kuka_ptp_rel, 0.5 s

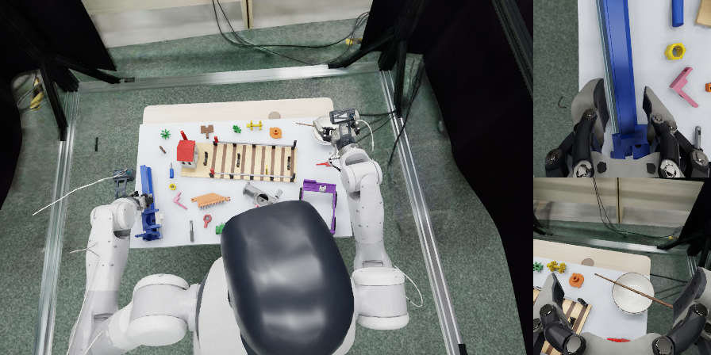R joints -81 -70 88 -119 -71 1 51, 556 -232 256, 96 17 -24, 17 -98 1, 126. L joints 113 -47 -104 -112 37 7 -64, 372 424 66, 50 -6 -86, 7 -99 11, 40. Camera 9 16 1235, 33 -2 -94, -5 -100 0

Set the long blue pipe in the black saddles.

L: PTP_REL {A1 -1.48, A2 -0.24, A3 1.80, A4 1.67, A5 0.62, A6 -0.19, A7 0.85}
L: GRIP(38.4)
